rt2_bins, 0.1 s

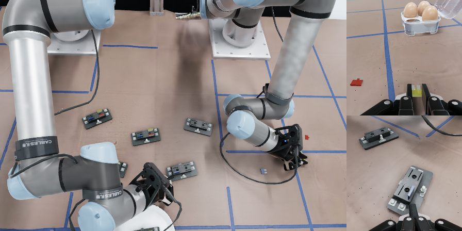R 654 53 20, -48 56 -68, 76 65 0, 0. L 585 507 15, 18 85 -50, 98 -21 -1, 16. Camera 871 14 798, -50 6 -86, 2 100 6

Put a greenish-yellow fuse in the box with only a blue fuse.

0 128 128 128 128 128 128 254 128 128 131 128 128 128 255
